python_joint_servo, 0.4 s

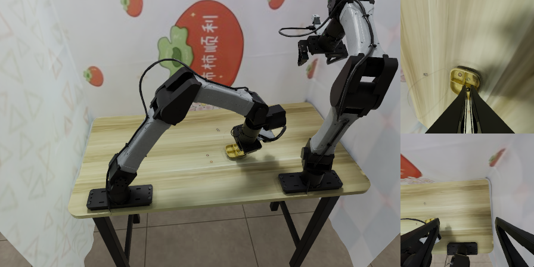R joints -13 76 97 -85 -6 -11, 268 -357 312, 46 0 -89, -1 -100 -1, 98. L joints -78 129 101 -59 -22 -3, 152 -112 43, 37 2 -93, -89 -25 -37, 8. Camera -529 105 724, 75 -7 -66, -10 -100 0
right.servo_j([-0.235, 1.331, 1.699, -1.476, -0.103, -0.198])
right.gripper.move(0.098)
left.servo_j([-1.366, 2.249, 1.770, -1.035, -0.384, -0.046])
left.gripper.move(0.008)

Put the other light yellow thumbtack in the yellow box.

left.servo_j([-1.375, 2.269, 1.783, -1.048, -0.415, -0.063])
left.gripper.move(0.000)
